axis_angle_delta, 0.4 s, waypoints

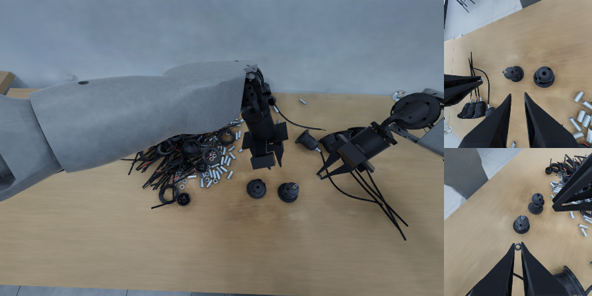R 416 -111 94, -41 57 -71, 81 58 -1, 12. L 433 9 99, -46 -42 -78, -11 90 -42, 24. Base. Head 0 62. Camera 247 122 573, 42 4 -91, 8 -100 -1

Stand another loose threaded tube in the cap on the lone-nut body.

right position: 0.0 0.0 0.0; gripper: 0.0
left position: 1.1 0.9 0.2; rotation: 0.03 -0.78 -0.63 15.7; gripper: 2.4
head: 0.0 0.1
